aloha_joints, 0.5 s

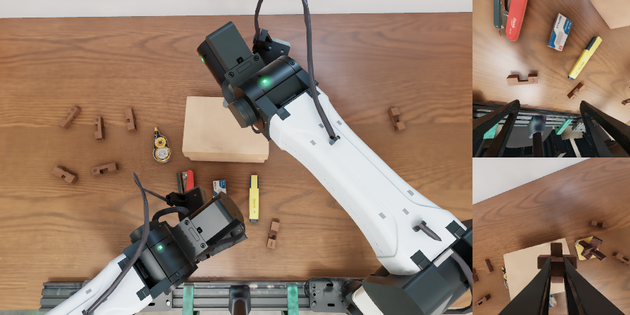R joints 37 112 103 -59 22 50, 404 -36 204, 51 -10 -85, -30 -95 -6, 17. L joints -55 72 44 -46 7 -80, 132 47 100, 8 -26 -96, 43 -86 27, 89. Camera 145 4 705, 25 1 -97, 0 -100 -1
[-0.965, 1.264, 0.762, -0.812, 0.115, -1.393, 0.99, 0.647, 1.949, 1.789, -1.026, 0.390, 0.867, 0.19]

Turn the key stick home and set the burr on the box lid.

[-0.971, 1.404, 0.808, -0.936, 0.033, -1.367, 1.00, 0.630, 1.958, 1.782, -1.007, 0.389, 0.853, 0.00]
